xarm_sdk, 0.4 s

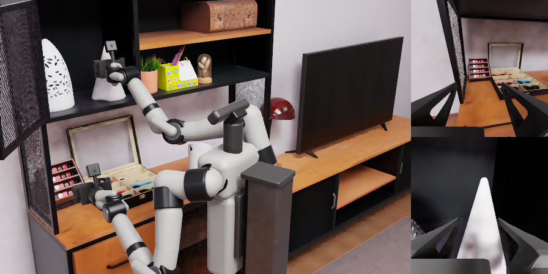R 748 -167 131, 91 -41 -1, -41 -91 0, 79. L 565 129 -230, 93 -38 0, -38 -93 1, 89. Base. Camera -683 1150 518, 54 -77 -34, -82 -58 0
right.set_servo_cartesian([748.2, -167.0, 131.5, 150.8, -89.6, 4.9])
right.set_gripper_position(744)
left.set_servo_cartesian([565.2, 129.5, -229.7, 94.3, -89.6, 63.5])
left.set_gripper_position(843)
base.move(0.0, 0.0, 0.0)

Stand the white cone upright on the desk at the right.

right.set_servo_cartesian([747.9, -179.2, 128.9, 184.5, -89.3, -30.2])
right.set_gripper_position(741)
left.set_servo_cartesian([565.1, 129.2, -229.8, 109.4, -89.6, 48.3])
left.set_gripper_position(850)
